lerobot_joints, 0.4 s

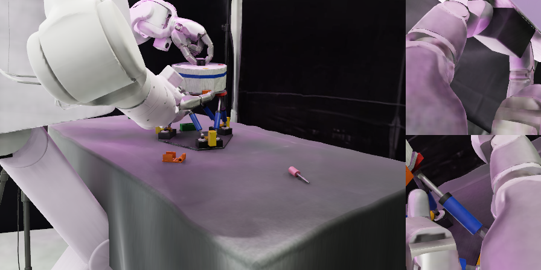R joints -13 -50 58 123 68 5 -2, 349 -129 164, 93 2 36, -8 -97 25, 51, tips -56 -67 199, -53 -127 198, -27 -78 95, -8 -80 90, 11 -87 79. L joints 51 -36 45 112 -99 37 -24, 424 -10 246, -8 -47 -88, 97 -24 4, 22, tips -49 80 192, -48 113 193, -30 81 94, -8 84 90, 10 90 79. Camera -225 -891 267, 58 78 -22, 80 -60 0
{"right_j1.pos": -13.2, "right_j2.pos": -50.3, "right_j3.pos": 57.7, "right_j4.pos": 123.1, "right_j5.pos": 68.1, "right_j6.pos": 4.9, "right_j7.pos": -2.2, "right_grip.pos": 53, "right_thumb_x.pos": -56.0, "right_thumb_y.pos": -66.5, "right_thumb_z.pos": 198.7, "right_index_x.pos": -52.7, "right_index_y.pos": -127.0, "right_index_z.pos": 197.8, "right_middle_x.pos": -26.8, "right_middle_y.pos": -78.5, "right_middle_z.pos": 95.3, "right_ring_x.pos": -7.6, "right_ring_y.pos": -80.4, "right_ring_z.pos": 89.6, "right_little_x.pos": 11.1, "right_little_y.pos": -87.3, "right_little_z.pos": 79.4, "left_j1.pos": 50.7, "left_j2.pos": -36.3, "left_j3.pos": 45.1, "left_j4.pos": 112.2, "left_j5.pos": -98.9, "left_j6.pos": 37.1, "left_j7.pos": -23.5, "left_grip.pos": 23, "left_thumb_x.pos": -48.6, "left_thumb_y.pos": 79.6, "left_thumb_z.pos": 192.1, "left_index_x.pos": -48.4, "left_index_y.pos": 112.5, "left_index_z.pos": 192.9, "left_middle_x.pos": -29.5, "left_middle_y.pos": 81.1, "left_middle_z.pos": 93.9, "left_ring_x.pos": -7.7, "left_ring_y.pos": 83.8, "left_ring_z.pos": 90.0, "left_little_x.pos": 9.9, "left_little_y.pos": 89.5, "left_little_z.pos": 79.0}

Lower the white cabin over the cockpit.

{"right_j1.pos": -13.2, "right_j2.pos": -50.3, "right_j3.pos": 57.7, "right_j4.pos": 123.1, "right_j5.pos": 68.1, "right_j6.pos": 4.9, "right_j7.pos": -2.2, "right_grip.pos": 57, "right_thumb_x.pos": -55.9, "right_thumb_y.pos": -66.7, "right_thumb_z.pos": 198.7, "right_index_x.pos": -52.5, "right_index_y.pos": -126.3, "right_index_z.pos": 197.8, "right_middle_x.pos": -26.8, "right_middle_y.pos": -78.5, "right_middle_z.pos": 95.3, "right_ring_x.pos": -7.7, "right_ring_y.pos": -80.5, "right_ring_z.pos": 89.6, "right_little_x.pos": 11.1, "right_little_y.pos": -87.3, "right_little_z.pos": 79.4, "left_j1.pos": 50.5, "left_j2.pos": -36.6, "left_j3.pos": 45.1, "left_j4.pos": 111.8, "left_j5.pos": -99.4, "left_j6.pos": 36.8, "left_j7.pos": -22.7, "left_grip.pos": 0, "left_thumb_x.pos": -48.9, "left_thumb_y.pos": 79.0, "left_thumb_z.pos": 192.3, "left_index_x.pos": -48.5, "left_index_y.pos": 112.8, "left_index_z.pos": 193.0, "left_middle_x.pos": -29.6, "left_middle_y.pos": 81.2, "left_middle_z.pos": 93.8, "left_ring_x.pos": -7.7, "left_ring_y.pos": 83.8, "left_ring_z.pos": 90.0, "left_little_x.pos": 9.9, "left_little_y.pos": 89.6, "left_little_z.pos": 79.0}
